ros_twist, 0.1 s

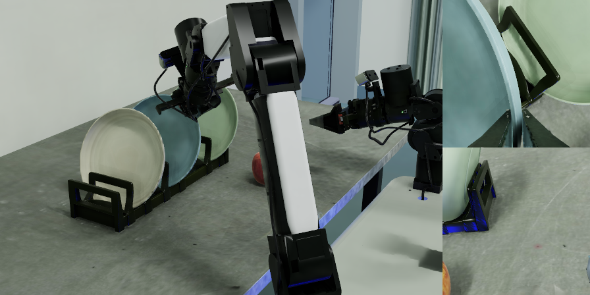R 237 -275 116, 96 11 -26, 7 -98 -18, 88. L 420 -47 159, 46 -48 -74, -51 -83 22, 6. Camera -297 998 573, 49 -79 -36, -85 -53 0

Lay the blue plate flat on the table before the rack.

right_twist: {linear: {x: 0.000, y: 0.000, z: 0.000}, angular: {x: 0.00, y: 0.00, z: 0.00}}
right_gripper: {position: 0.088}
left_twist: {linear: {x: -0.013, y: -0.020, z: 0.068}, angular: {x: 0.01, y: 0.00, z: 0.06}}
left_gripper: {position: 0.000}
